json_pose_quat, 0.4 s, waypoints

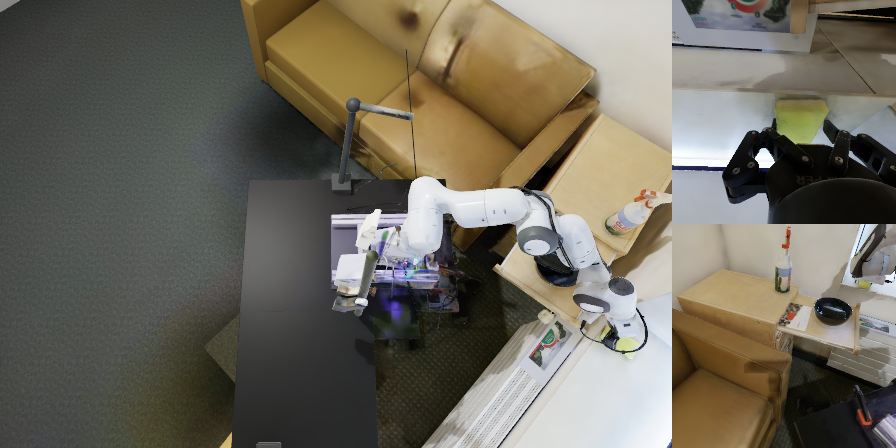R 741 -351 60, 38 -36 -85, 69 72 0, 81. Camera -291 -560 1757, 0 37 -93, 100 -1 0
{"arm": {"position": [0.741, -0.351, 0.060], "rotation": [0.254, 0.357, 0.893, -0.101], "gripper": 0.081}}

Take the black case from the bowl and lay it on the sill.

{"arm": {"position": [0.693, -0.327, 0.111], "rotation": [0.251, 0.356, 0.895, -0.101], "gripper": 0.082}}
